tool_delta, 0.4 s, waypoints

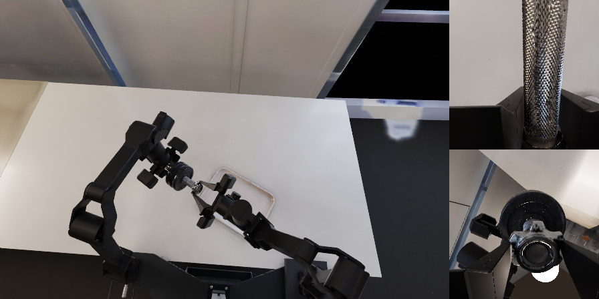R -72 736 203, -79 16 59, -47 44 -76, 42. L -182 770 278, 12 99 -8, 59 -1 81, 18. Camera 914, 1 90 43, 100 -1 0

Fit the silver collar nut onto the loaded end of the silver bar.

R500500504499500509458 L501502491497501500482
